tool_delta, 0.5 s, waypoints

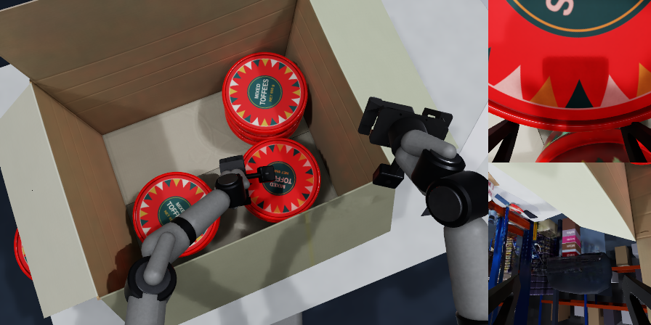R 273 729 236, 16 71 68, -97 1 22, 89. L -22 1219 169, 7 100 2, 17 1 -99, 89. Camera 1356, 0 98 19, 100 0 0

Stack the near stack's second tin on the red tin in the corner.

R500501500501501500501 L497502465500500501501
